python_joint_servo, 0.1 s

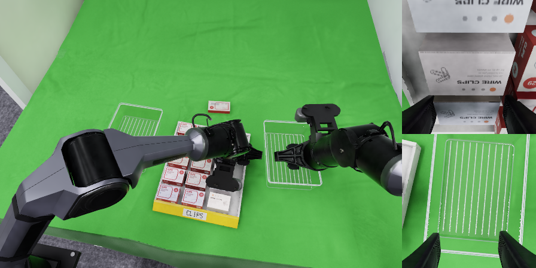R joints 16 89 -48 -4 32 7, 323 -226 126, 36 9 -93, 20 -98 -2, 50. L joints -51 135 -100 23 49 115, 353 -58 37, 35 -1 -94, 5 100 1, 58. Camera 12 -38 689, 51 8 -85, 15 -99 0
right.servo_j([0.273, 1.549, -0.838, -0.076, 0.555, 0.117])
right.gripper.move(0.050)
left.servo_j([-0.894, 2.351, -1.740, 0.407, 0.855, 2.007])
left.gripper.move(0.058)

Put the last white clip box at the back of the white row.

left.servo_j([-0.895, 2.349, -1.751, 0.404, 0.873, 2.010])
left.gripper.move(0.057)
